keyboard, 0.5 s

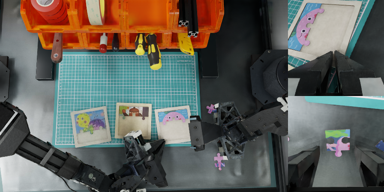R 252 768 38, 1 100 0, -11 0 99, 42. L 73 771 6, 68 52 52, 44 28 -86, 0. Camera 790, 3 98 19, 100 -3 0

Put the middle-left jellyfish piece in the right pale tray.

R> d1 f12 x1
